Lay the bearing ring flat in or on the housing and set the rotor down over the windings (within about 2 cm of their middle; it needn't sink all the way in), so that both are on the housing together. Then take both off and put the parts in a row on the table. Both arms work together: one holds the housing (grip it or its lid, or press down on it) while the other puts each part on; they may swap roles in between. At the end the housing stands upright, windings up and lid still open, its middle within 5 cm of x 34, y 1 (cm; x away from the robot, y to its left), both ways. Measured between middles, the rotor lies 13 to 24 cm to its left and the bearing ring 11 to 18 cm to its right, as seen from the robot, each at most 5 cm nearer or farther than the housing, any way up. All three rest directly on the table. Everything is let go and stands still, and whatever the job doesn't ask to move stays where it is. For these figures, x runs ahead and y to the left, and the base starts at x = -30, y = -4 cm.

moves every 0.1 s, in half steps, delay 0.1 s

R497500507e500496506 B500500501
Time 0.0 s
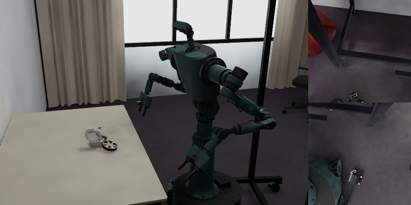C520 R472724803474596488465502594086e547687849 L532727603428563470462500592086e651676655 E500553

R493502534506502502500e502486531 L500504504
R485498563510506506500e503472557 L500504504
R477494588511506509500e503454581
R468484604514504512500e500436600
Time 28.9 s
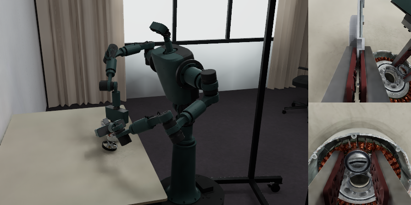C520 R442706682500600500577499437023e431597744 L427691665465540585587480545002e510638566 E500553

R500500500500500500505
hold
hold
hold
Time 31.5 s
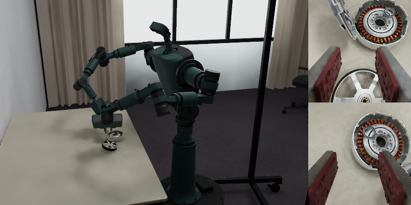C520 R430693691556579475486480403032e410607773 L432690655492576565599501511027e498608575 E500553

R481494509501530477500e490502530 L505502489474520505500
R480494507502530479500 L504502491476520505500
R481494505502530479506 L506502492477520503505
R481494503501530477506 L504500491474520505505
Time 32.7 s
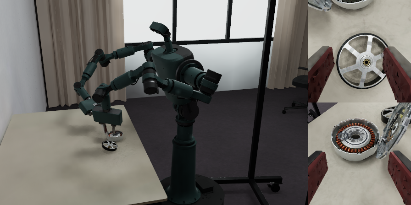C520 R420689692561555442431500427051e405613791 L435691650502596526596505472038e490591594 E500553

R490498494501516487500 L500500494488510504500
R491498496500514489500e500498506 L500502494488510502500
R491498496501512492508e500494504 L502502494490508503505
R491500496501512492508 L504502495490508503505
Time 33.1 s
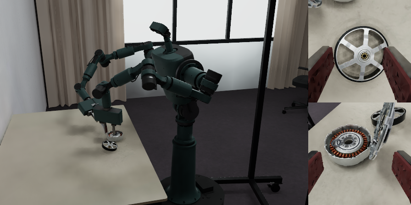C520 R418689690558550436424507436058e405614793 L435691649502598518593504464040e489588599 E500553

R493498497501512492500 L500500496491506501500
R494498498501510492500 L500500496493506501500
R493498497500508494500 L502502496493506501500
R493500497500508496500 L502500496493504501500
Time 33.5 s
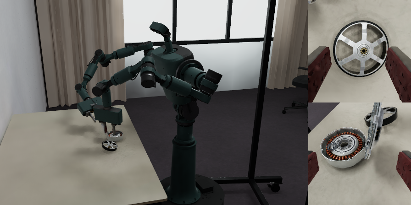C520 R417688690556547432420511442063e404615795 L436691648502599512591503460043e488587602 E500553

R496500498500506496500 L501500498495504502500
R496500498500506496507 L500500496495504502500
R494500498500506496507e501494498 L500502496495504502500
R494498498500506494500e500492496 L499502497495504502500
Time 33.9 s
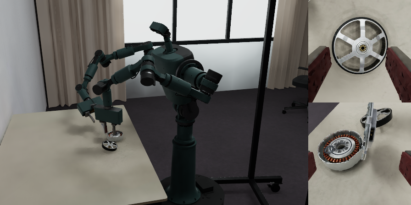C520 R416688689554545429417514446069e404616796 L436691647502600508590502457043e488586604 E500553

R496498498500506494500 L501500498496504500500
R496500498500506496500 L502500496496504500500
R496500498502506496500 L500500496495504502500
R494500498502506496500 L500500496495504502500
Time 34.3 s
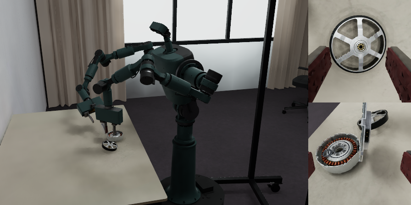C520 R415688689553544427415517449070e404615796 L436691647502600505589501454043e488585606 E500553

R494498498500506496500 L501500498495504502500
R494498498500508494500 L501502498493504501500
R496500498500506496500 L500500496
hold
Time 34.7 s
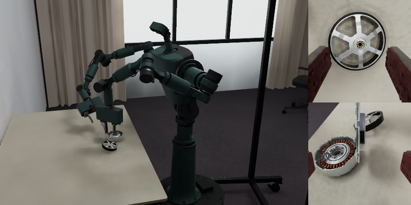C520 R414687688550542425414520454070e404615798 L436691647501600501587500451043e488584608 E500553

hold
hold
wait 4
R502502494502500501493 L501512498501500509500
R507502488502500501493 L499522497502500516500
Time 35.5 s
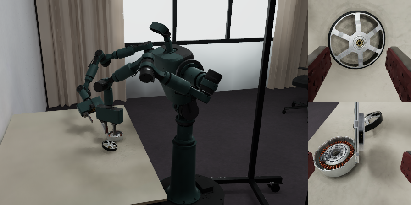C520 R414688688550542424413520454068e404616798 L436692647499600500587501450043e488583608 E500553

R508502486500500500490 L498524495501500518493
R509502484500500500492 L500526494501500518493
R509502484500500500489 L500524494501502518492
R510504487501498498491 L500522496503502519494
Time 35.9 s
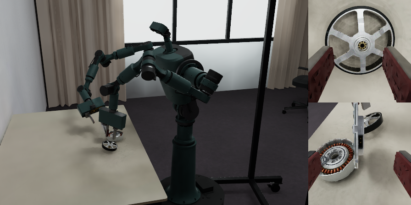C520 R415688686550542424413520454056e404616796 L436697646486599501586513450036e490581606 E500553

R508504486501498498490 L500524496503500519493
R508504486500500500492 L500526494501500518494
R509502489500500500491 L498524495499500513495
R506504490500500500493 L494524498499500508500
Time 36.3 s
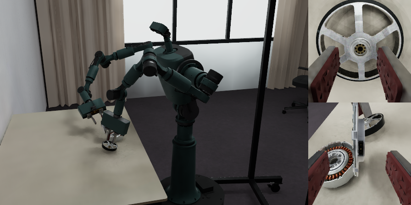C520 R417689683550542425414521454043e405617793 L436702645473596503584525451028e490578608 E500553

R507504488500500500492 L496518500
R506504490500500500493 L497510501
R506504492500500500492 L500508500
R506506492500500500494 L500508500
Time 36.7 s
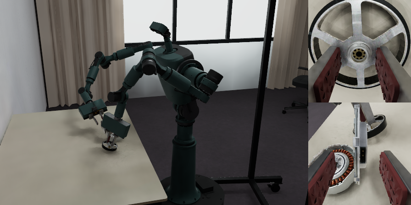C520 R419689681551542425414521454033e405618792 L435705644471596502583527451026e489578610 E500553

R508506490500500500493 L500506500
R508506490500500500494e502496486 L499506502
R504502495500500500473e502494490 L499504502501500498474
R501500498501500498475 L502504501501500498474
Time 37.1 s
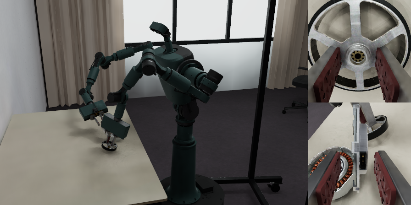C520 R420690679550542425414520454018e405618790 L435705645470595503583527451022e489579611 E500553

R500500500500500500489 L503502499500500500484
L503502499500500500485
L503502499500500500485
L500502500500500500487
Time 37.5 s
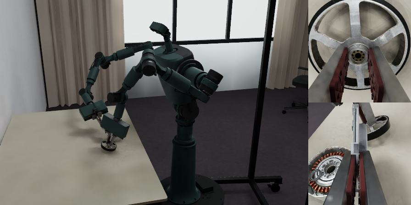C520 R420690678550542425414520454002e405618789 L434705645470595503583528451014e489579610 E500553

L500502500500500500487
L503502499501500498487
hold
L502500501
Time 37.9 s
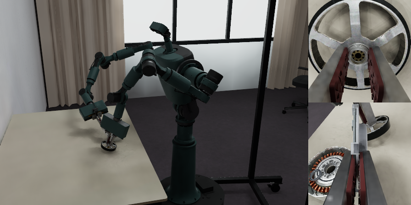C520 R420690678550542425414520454002e405618789 L434705644470595503583528451015e489579610 E500553

L502496501
L503494499
L500490500
L500488500
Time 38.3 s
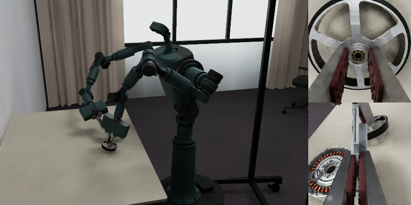C520 R420690678550542425414520454002e405618789 L435705644471596503583527451015e490579609 E500553

L500480500500502500490
L500474500498504499490
L499472502498506499490
L499472502
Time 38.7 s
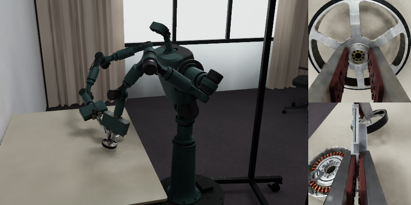C520 R420690678550542425414520454002e405618789 L435701644471596503582526449015e491577608 E500553

L501472503501506498490
L504474506499510497490
L507478514498512495490
L509482519498514495490
